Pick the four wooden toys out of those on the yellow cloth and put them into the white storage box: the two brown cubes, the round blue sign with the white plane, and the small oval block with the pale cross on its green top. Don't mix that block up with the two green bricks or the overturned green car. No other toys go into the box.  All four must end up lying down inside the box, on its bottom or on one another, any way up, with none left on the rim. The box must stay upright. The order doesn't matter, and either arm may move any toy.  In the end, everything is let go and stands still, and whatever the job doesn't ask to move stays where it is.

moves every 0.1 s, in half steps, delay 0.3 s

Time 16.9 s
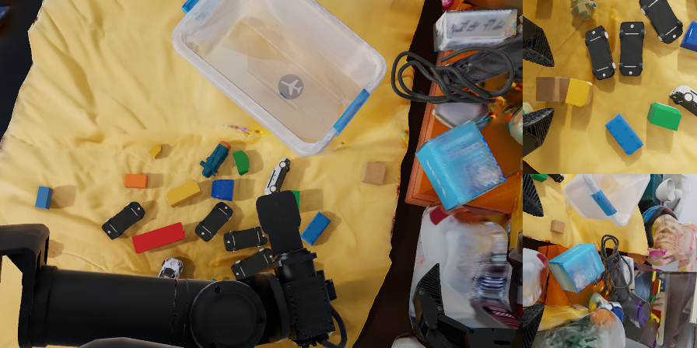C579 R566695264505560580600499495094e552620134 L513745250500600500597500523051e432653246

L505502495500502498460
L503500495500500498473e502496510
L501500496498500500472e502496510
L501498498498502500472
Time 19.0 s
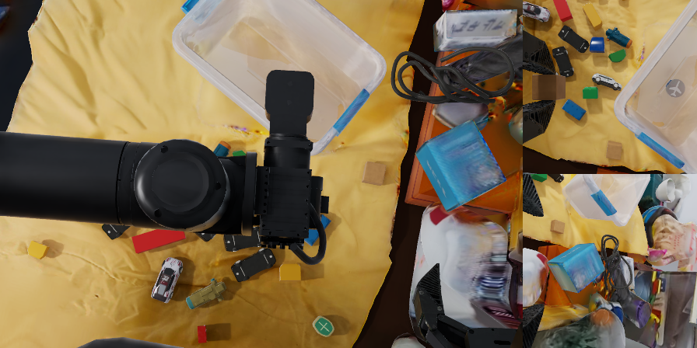C579 R566695264505560580600499495094e552620134 L509709280504600508600497491029e422633273

L490472572510518500490
L488478571508518500490
L490486570506518499490
L490492572508518498490
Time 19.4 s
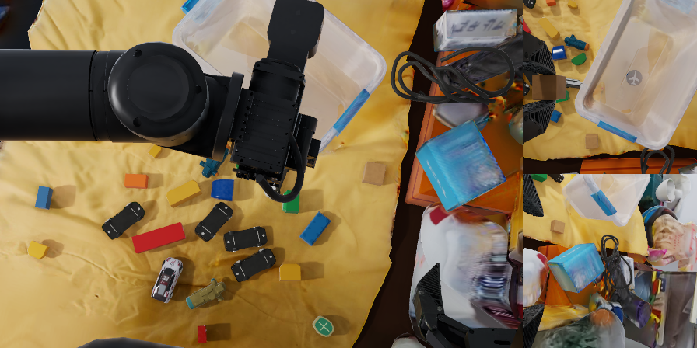C579 R566695264505560580600499495094e552620134 L508699297509599514596495473029e419621283

L488504573508516500490
L488514571506516501490
L491528566506516501490
L492536561506516501490
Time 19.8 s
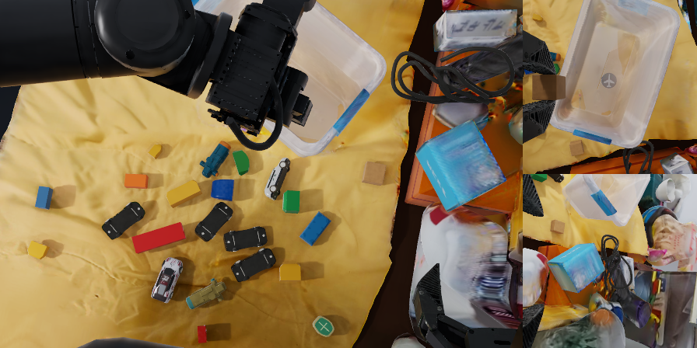C579 R566695264505560580600499495094e552620134 L506697311512598517591496459029e419614287

L493546549504516499490
L492550545504514499490
L492554537504512501490
L494556534504512501490
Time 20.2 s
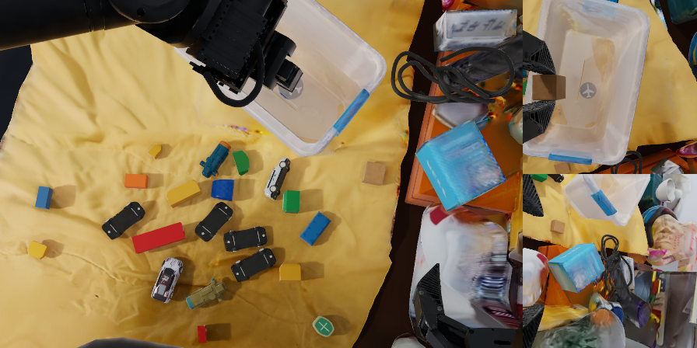C579 R566695264505560580600499495094e552620134 L505703324516597520585497448029e423611289

L495560530504512501490
L493562530502510501490
L495564524502508500490
L493564524502506501490
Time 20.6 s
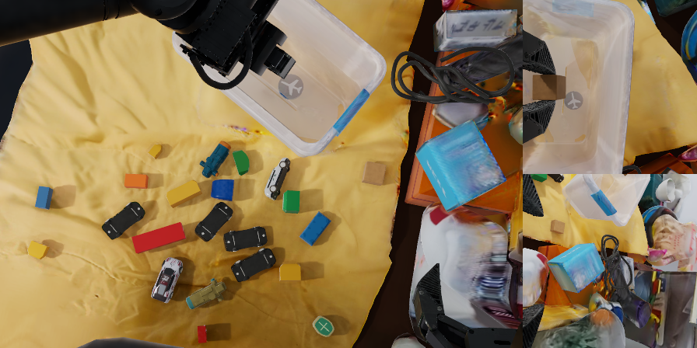C579 R566695264505560580600499495094e552620134 L504714332518596522580498440029e428612290

L493568516
L497564513e541532484
L495542505e525526486
L500536498
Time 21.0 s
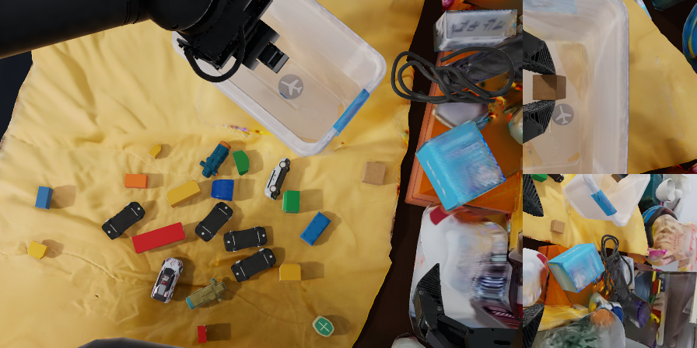C579 R566695264505560580600499495094e552620134 L503726339520595523576500435029e434615289

L502536501
L500536500
L498532499
L500524498
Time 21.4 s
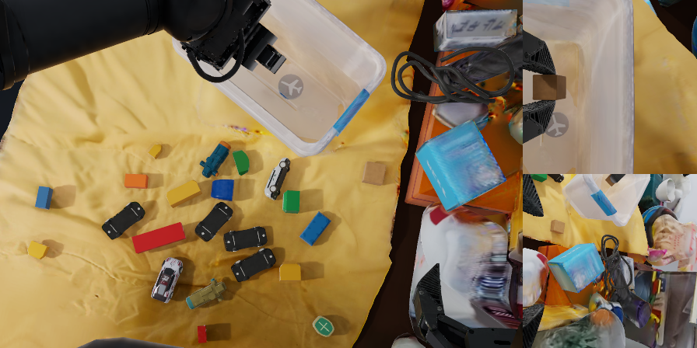C579 R566695264505560580600499495094e552620134 L503734341519595523576500435029e441620287

L501520496
L501518496
L501518496
L501518496
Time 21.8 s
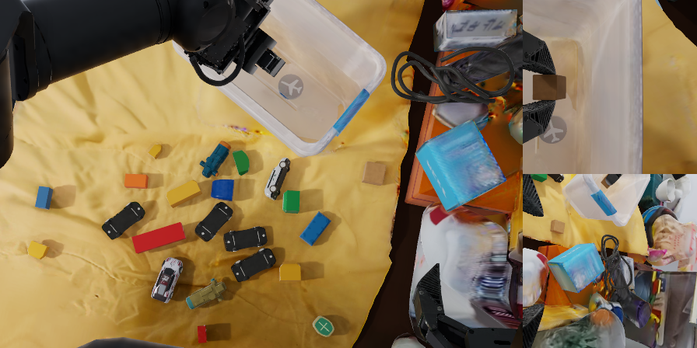C579 R566695264505560580600499495094e552620134 L502739342519595523576500435029e445622286

L501518496
L501514496500502500514
L501508496500502500513
L501504496500500500511
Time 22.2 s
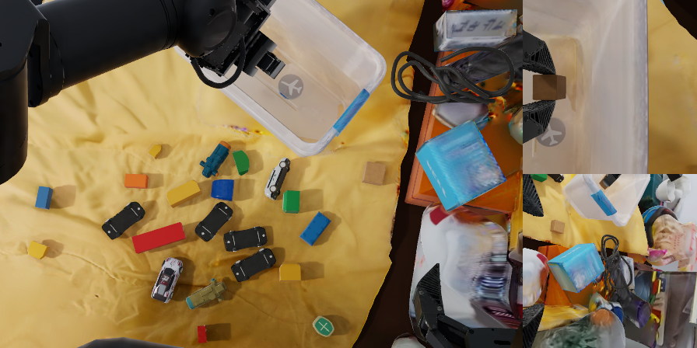C579 R566695264505560580600499495094e552620134 L502742342519595523576500435029e447623285

L501504496500500500505
L503504495
L503504495
L503504495
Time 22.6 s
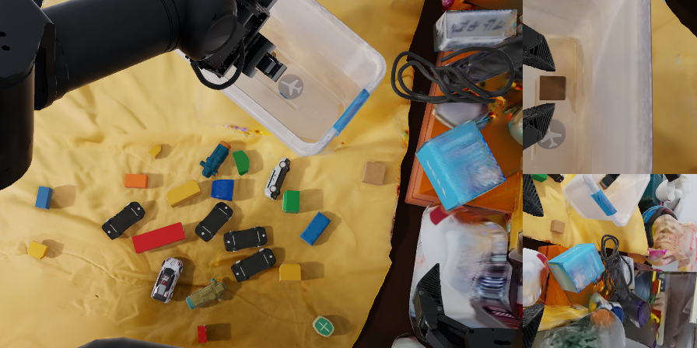C579 R566695264505560580600499495094e552620134 L502743342519595523576501435040e448623285

L503504493
L503504495
L501502496
hold
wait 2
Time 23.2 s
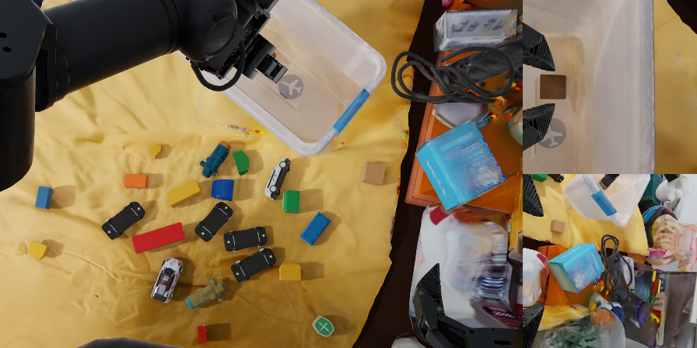C579 R566695264505560580600499495094e552620134 L502743342519595523576500435041e448624284

hold
L499478496
L496454493
L501426487
L505410478
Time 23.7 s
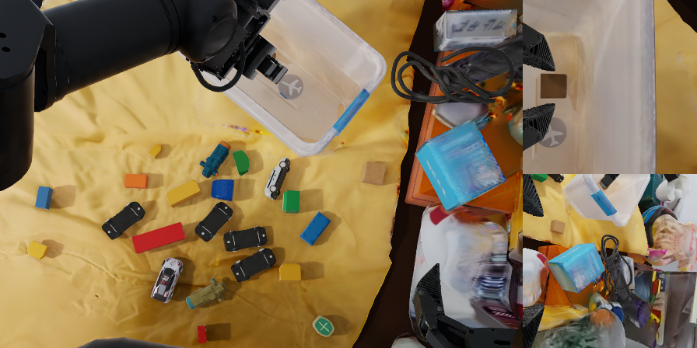C579 R566695264505560580600499495094e552620134 L502743341519596523576500435041e447623285

L509402461
L511400450
L514406439503502495500e431498487
L517410434505502495500e438506480
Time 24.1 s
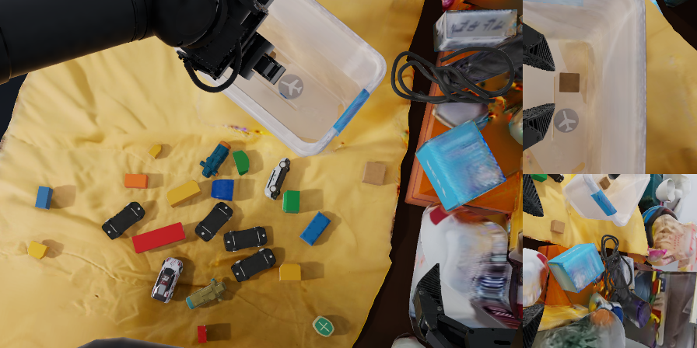C579 R566695264505560580600499495094e552620134 L501729336518596523577501436041e434619287

L520438428501502494500
L517458434501502496500
L512472438501502496500
L513478433
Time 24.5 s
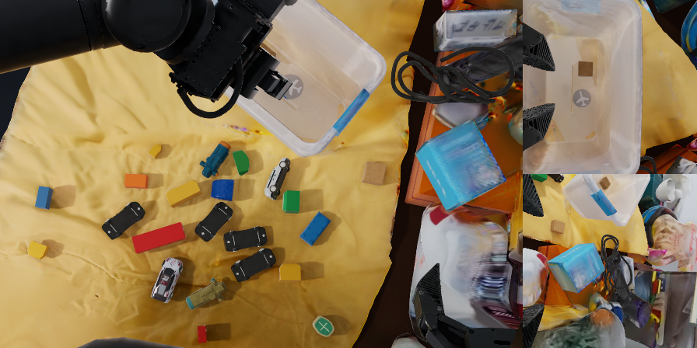C579 R566695264505560580600499495094e552620134 L503711324520595525577501436041e421617286

L513488431501500498500
L515494431503502495500
L514502427
L510508428501500498500e491536469
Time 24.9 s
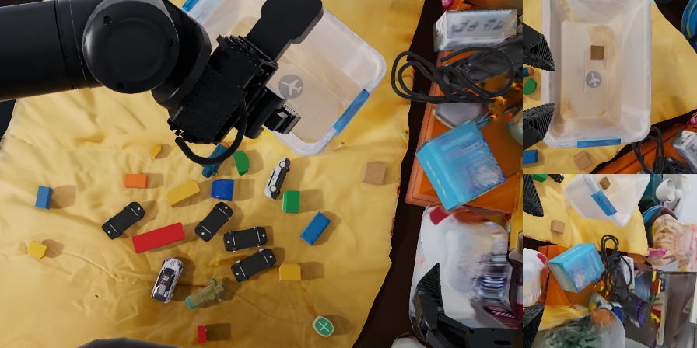C579 R566695264505560580600499495094e552620134 L505705312522594526576501435041e415619283

L511512425501500498505e492540467
L513516423499502496505
L514516427501502496506
L512520427
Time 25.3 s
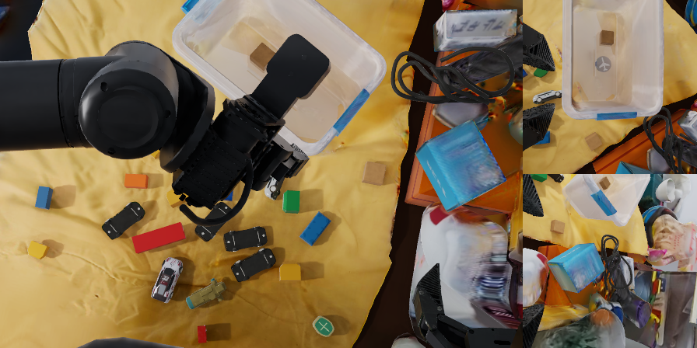C579 R566695264505560580600499495094e552620134 L508705298524593529576501435041e413624278

L513522425501502498505
L514522427
L513526423499502496500
L512526427e503536458
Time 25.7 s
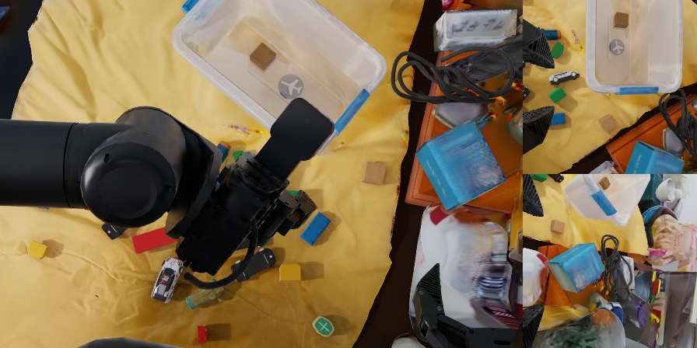C579 R566695264505560580600499495094e552620134 L510708285526592531576501435047e412631272

L509530426501502498500
L514528427
L511530425500502498500
L513530431
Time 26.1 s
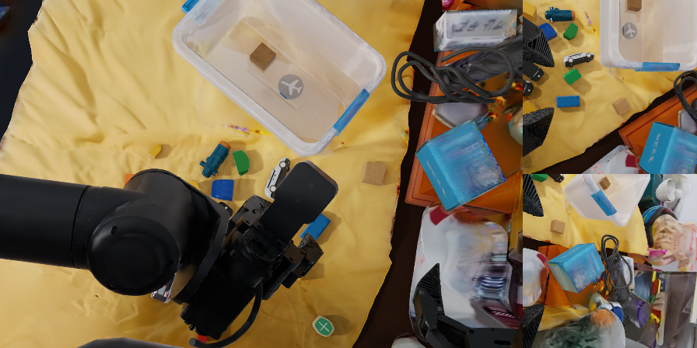C579 R566695264505560580600499495094e552620134 L512713272528590533576501435050e413637265

L510532430500502498500
L511532432
L510534430500500498500e510530446
L513534433e511530442
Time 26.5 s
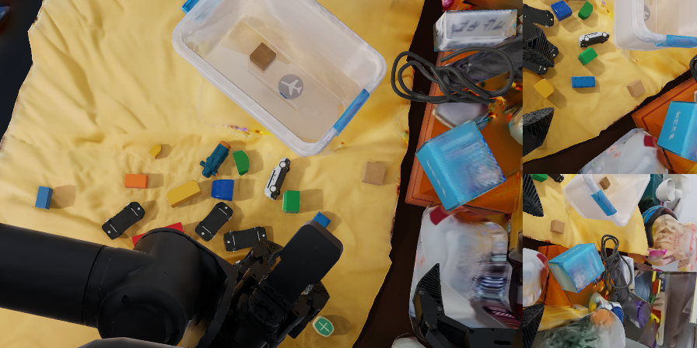C579 R566695264505560580600499495094e552620134 L515719259530589534575500434050e415643258

L513536431498500499500
L511534442
L504524458
L507520468500502500500
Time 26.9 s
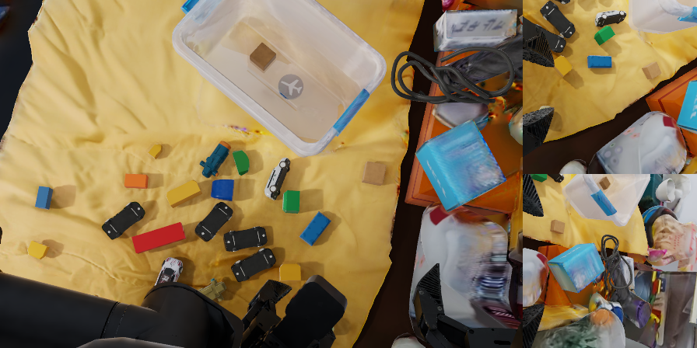C579 R566695264505560580600499495094e552620134 L517725247531588536575500434050e417648249

L511522475
L508522471e509512469
L507518478e505510470
L506516480
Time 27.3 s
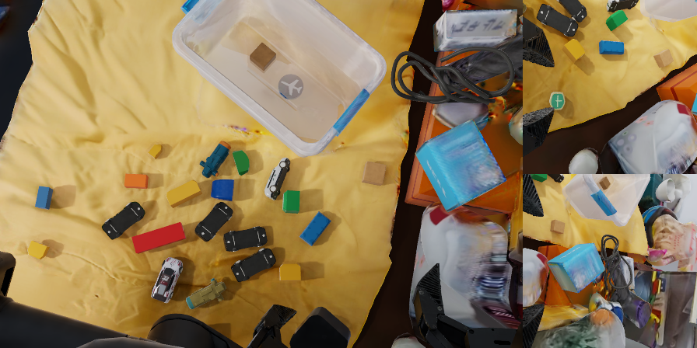C579 R566695264505560580600499495094e552620134 L519730240532588536575500434050e420651243

L504508489
L505508495
L505512497
L507514496
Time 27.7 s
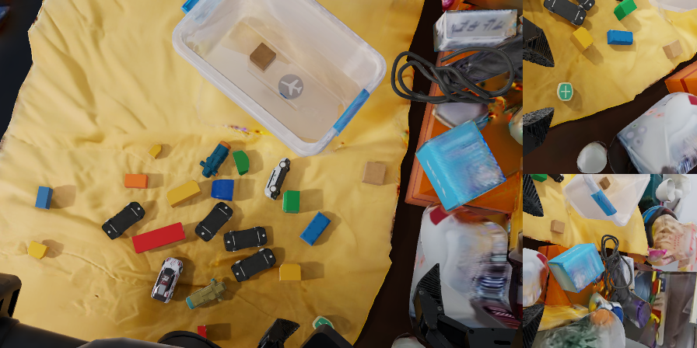C579 R566695264505560580600499495094e552620134 L520733236532588535575500434050e421653239

L507514494
L505510495
L503506495
L503502497e500502490
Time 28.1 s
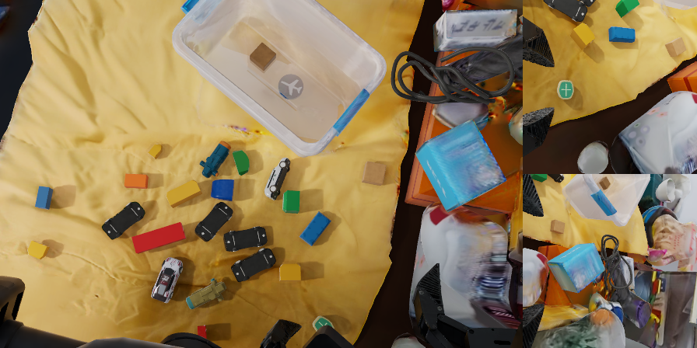C579 R566695264505560580600499495094e552620134 L520735235532588535575500434050e422653238

Le498502490
hold
hold
hold
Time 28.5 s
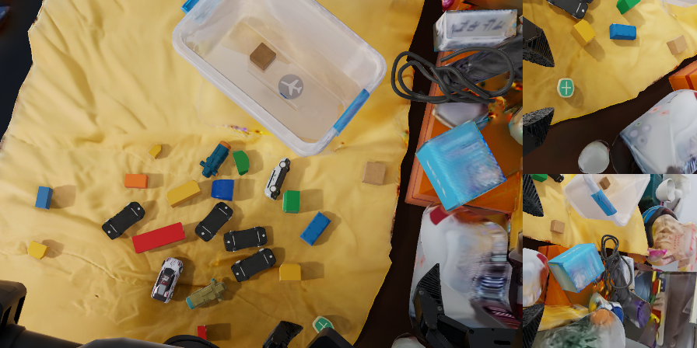C579 R566695264505560580600499495094e552620134 L521736235532588535575500434050e423653237

L508518506
L513534513
L507524513
L507520513
L509522514
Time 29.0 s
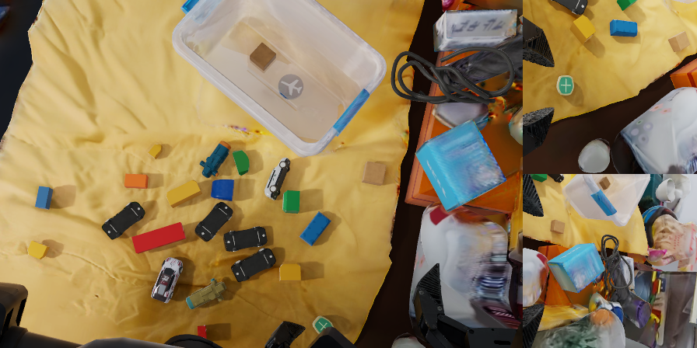C579 R566695264505560580600499495094e552620134 L522739235532588535575499434050e424654236

L508522517504500499500
L508516515
L504514509
L504512509
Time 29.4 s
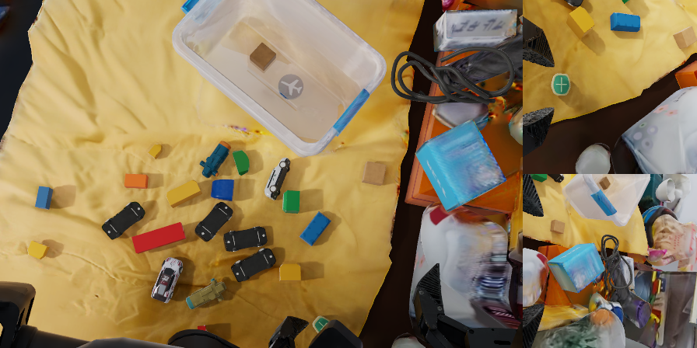C579 R566695264505560580600499495094e552620134 L524744237532588535575499434050e426654236

L504512509
L507512511
L506510509
L502506510500498500460
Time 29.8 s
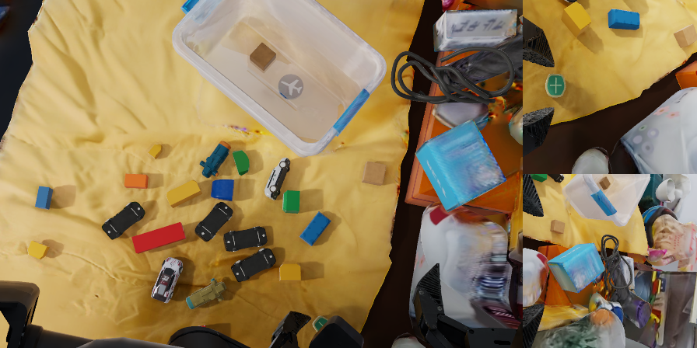C579 R566695264505560580600499495094e552620134 L524746238532588536575500433050e428655236

L502504508500498500460
L501502506500500500460
L501500504500500500473
L499500504500500500473e496500493
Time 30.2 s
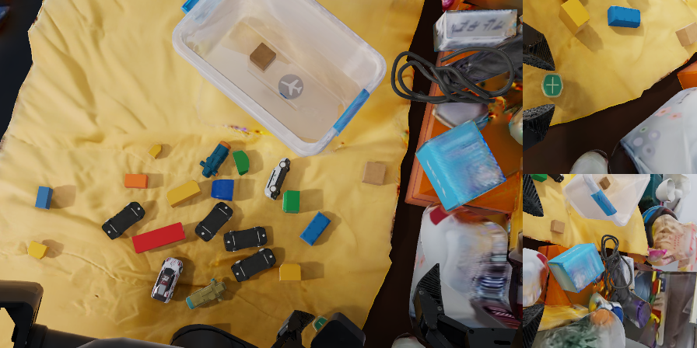C579 R566695264505560580600499495094e552620134 L525748239532588536575500434035e429655236

L499500504500500500473
hold
hold
hold
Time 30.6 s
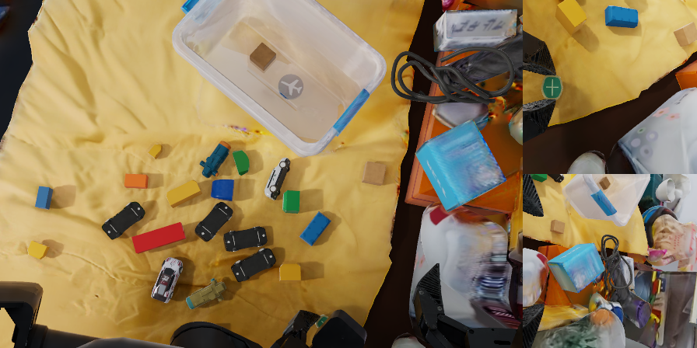C579 R566695264505560580600499495094e552620134 L526748239532588536575500434028e429655235

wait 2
L501476504
L502450508
L503426530
L499414549500500498490
L498408572499500496490
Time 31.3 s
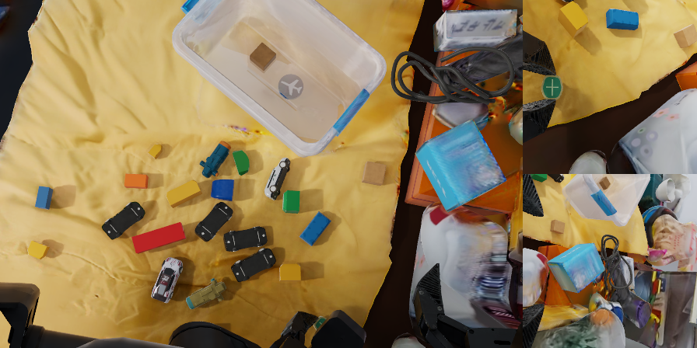C579 R566695264505560580600499495094e552620134 L525745239532588535575500434028e428655236

L497408585499502496490e469480542
L496412597499502496490e473478543
L495414600497500495490
L493418609497500497490
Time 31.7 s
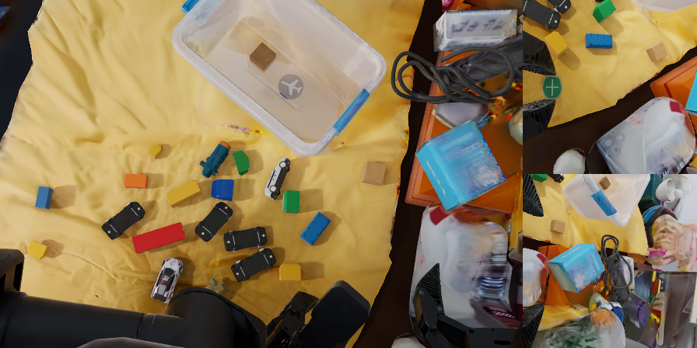C579 R566695264505560580600499495094e552620134 L524729248532589532574498433028e423652243

L491422611497500497490
L495438600
L495452583501500498490
L496462569498502499490
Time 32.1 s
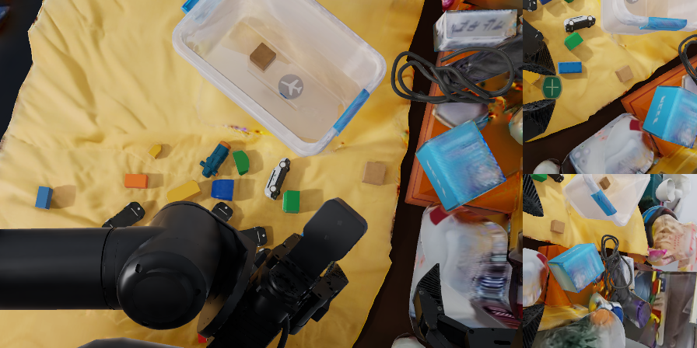C579 R566695264505560580600499495094e552620134 L522713265535590527573492432028e418646253

L494466578498500499490
L492472580e501480529
L493478582500500498490e502480526
L495486577497500497490
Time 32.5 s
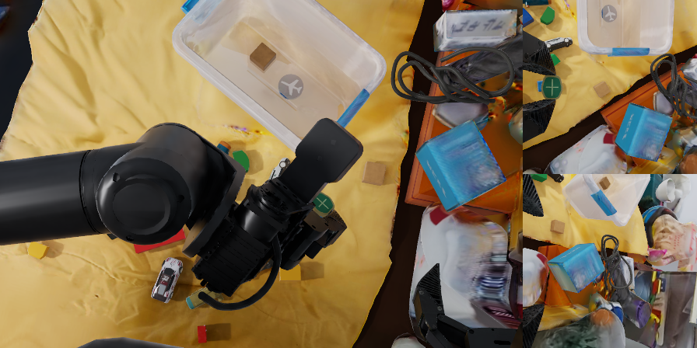C579 R566695264505560580600499495094e552620134 L521704280537590524572489431028e417641263

L493492582498500499490
L492506580
L494516579498498500490
L498528568498500499490
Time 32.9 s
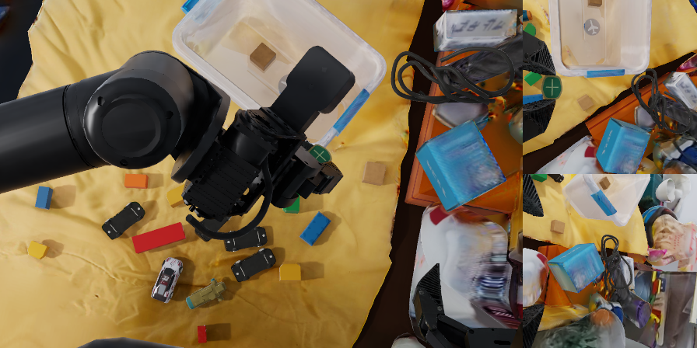C579 R566695264505560580600499495094e552620134 L520700294539590521571486430028e417636269

L499536566498500499490
L499548556
L500552551498500500490
L502556543
